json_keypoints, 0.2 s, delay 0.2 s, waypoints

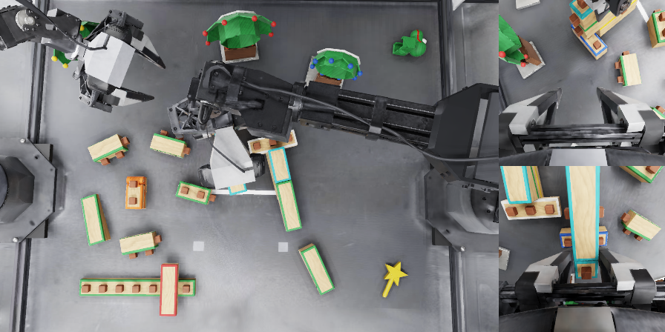R 123 36 101, 1 3 -100, -25 97 2, 31. L 195 156 114, -6 -58 -81, -91 36 -19, 51. Camera -7 -11 712, 9 -1 -100, 2 -100 1
{"right": {"points": [121.8, 33.2, 221.2, 129.8, 11.4, 100.7, 116.7, 61.0, 101.8]}, "left": {"points": [202.2, 226.0, 211.6, 162.1, 169.1, 107.5, 227.3, 143.3, 121.0]}}

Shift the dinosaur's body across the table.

{"right": {"points": [121.5, 32.3, 214.9, 124.8, 23.9, 94.8, 119.7, 43.3, 95.0]}, "left": {"points": [202.2, 225.8, 212.2, 161.7, 169.0, 108.1, 227.4, 142.7, 121.8]}}
